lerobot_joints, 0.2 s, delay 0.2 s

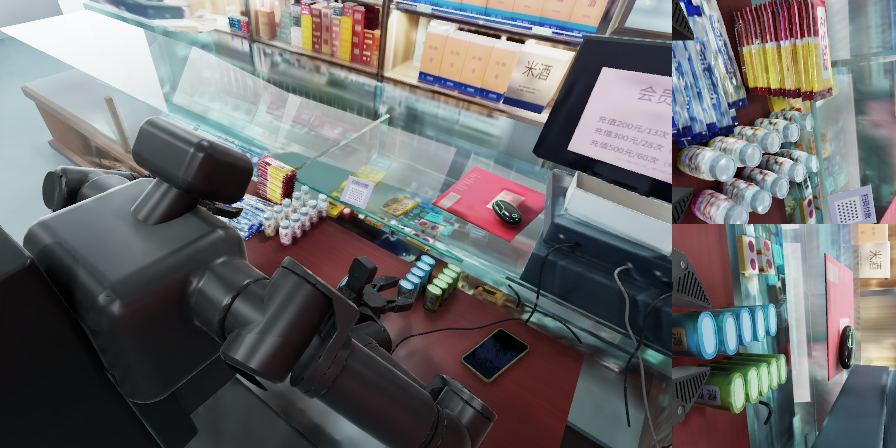R joints -26 -54 79 -124 -53 -12 -80, 435 -198 69, 91 -18 -38, -20 -98 0, 49. L joints 29 16 38 -150 15 64 -38, 370 342 113, 78 -22 -59, -26 -97 2, 108. Camera -178 -465 866, 59 46 -67, 62 -78 0
{"right_j1.pos": -26.3, "right_j2.pos": -54.4, "right_j3.pos": 78.6, "right_j4.pos": -124.5, "right_j5.pos": -52.9, "right_j6.pos": -12.2, "right_j7.pos": -80.3, "right_grip.pos": 45, "left_j1.pos": 29.4, "left_j2.pos": 15.8, "left_j3.pos": 38.3, "left_j4.pos": -150.0, "left_j5.pos": 15.0, "left_j6.pos": 64.4, "left_j7.pos": -37.5, "left_grip.pos": 100}

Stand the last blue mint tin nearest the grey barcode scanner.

{"right_j1.pos": -37.9, "right_j2.pos": -67.8, "right_j3.pos": 70.5, "right_j4.pos": -145.8, "right_j5.pos": -88.4, "right_j6.pos": 2.7, "right_j7.pos": -80.8, "right_grip.pos": 82, "left_j1.pos": 29.4, "left_j2.pos": 15.8, "left_j3.pos": 38.3, "left_j4.pos": -150.0, "left_j5.pos": 15.0, "left_j6.pos": 64.4, "left_j7.pos": -37.5, "left_grip.pos": 100}
